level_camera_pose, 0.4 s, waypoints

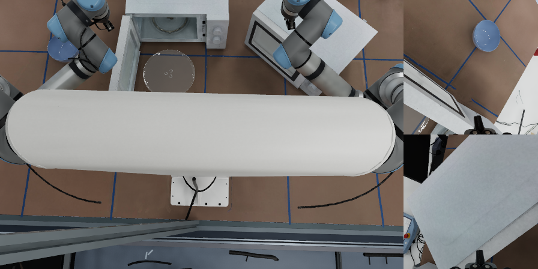R 331 1093 743, 14 94 31, 13 29 -95, 0. L -387 1083 732, -16 92 36, -55 -39 74, 1. Camera 1445, 0 97 24, 100 1 0
R583773436514594531513529405000 L403771433484592536445461574001

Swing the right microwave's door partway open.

R583778436514594531513530405000 L404777433484592537445461574000
